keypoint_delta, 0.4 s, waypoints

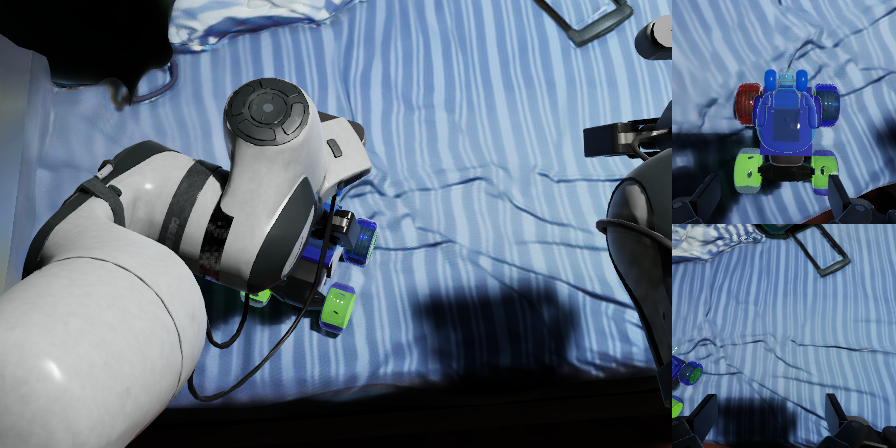R 303 719 430, -7 89 45, 100 3 9, 90. L -48 930 428, 3 99 15, 95 2 -32, 89. Camera 1095, 0 90 43, 100 0 0

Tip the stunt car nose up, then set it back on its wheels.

R500500500 L504484501509497494502502501
